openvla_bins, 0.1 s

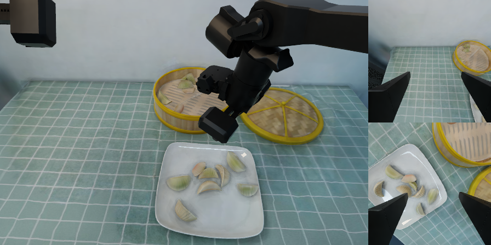R 95 3 491, -12 58 80, 61 -60 53, 86. L -261 -135 351, -1 -7 100, 100 2 1, 86. Camera 495, 2 -71 -71

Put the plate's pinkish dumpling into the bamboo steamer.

116 143 130 120 122 114 255 128 128 128 128 128 128 254
